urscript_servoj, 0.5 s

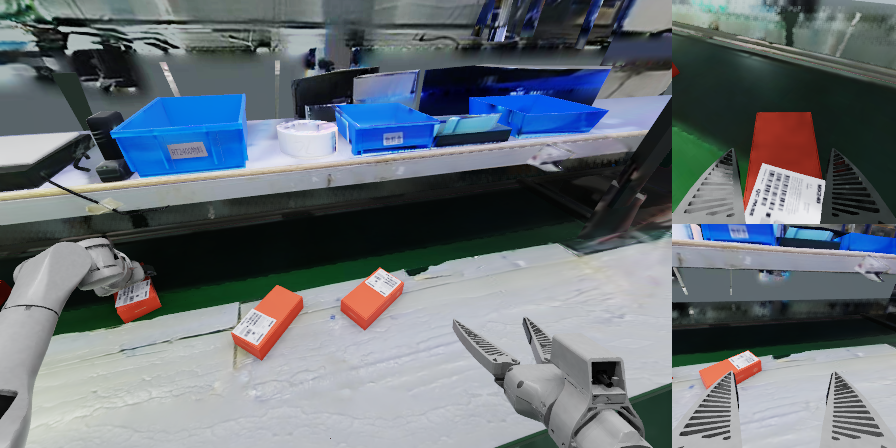R joints -127 3 9 -164 4 -18 7, 348 -263 217, 93 0 -36, 1 -100 3, 119. L joints 36 36 -11 -78 -59 52 39, 611 635 46, 52 44 -73, 63 -77 -1, 118. Base. Camera 53 27 657, 81 -1 -58, -1 -100 0
servoj([-2.2111, 0.0605, 0.1633, -2.8543, 0.0746, -0.3134, 0.1203]) # right
rq_move(2) # right
servoj([0.6220, 0.6346, -0.1864, -1.3571, -1.0341, 0.9026, 0.6791]) # left
rq_move(4) # left
set_base([0.000, 0.000, 0.0000])

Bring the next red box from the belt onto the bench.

servoj([0.5465, 0.6431, -0.1387, -1.2363, -1.0010, 0.8785, 0.6282]) # left
rq_move(118) # left
set_base([0.000, 0.000, 0.0005])
